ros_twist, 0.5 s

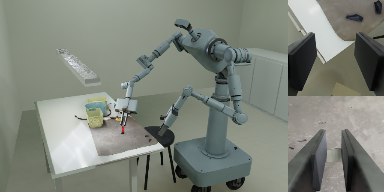R 677 123 80, 39 59 -71, 84 -54 1, 16. L 492 352 98, 41 -23 -88, -50 -87 0, 46. Camera 1092 1675 866, -32 -88 -34, -94 34 0

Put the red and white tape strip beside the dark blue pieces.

right_twist: {linear: {x: -0.118, y: 0.213, z: 0.000}, angular: {x: 0.12, y: -0.07, z: 0.01}}
right_gripper: {position: 0.009}
left_twist: {linear: {x: 0.000, y: 0.000, z: 0.000}, angular: {x: 0.00, y: 0.00, z: 0.00}}
left_gripper: {position: 0.045}
